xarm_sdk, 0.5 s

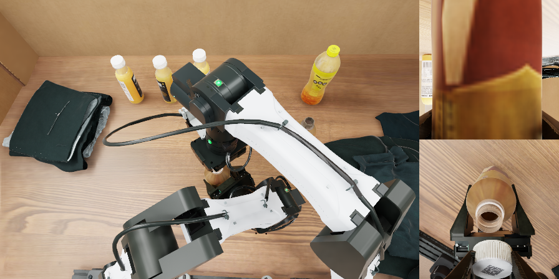R 259 23 228, -2 5 -100, 62 -79 -5, 28. L 267 35 98, 67 58 -47, -64 77 2, 63. Camera 49 8 752, 44 7 -89, 4 -100 -6
right.set_servo_cartesian([259.2, 22.6, 227.8, -177.3, -0.8, 38.1])
right.set_gripper_position(259)
left.set_servo_cartesian([267.5, 34.9, 98.2, 177.7, 62.2, -142.0])
left.set_gripper_position(588)

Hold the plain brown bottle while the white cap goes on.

right.set_servo_cartesian([260.0, 23.0, 214.9, -178.0, 1.3, 38.6])
right.set_gripper_position(196)
left.set_servo_cartesian([267.5, 34.0, 95.2, 178.1, 62.0, -141.0])
left.set_gripper_position(417)
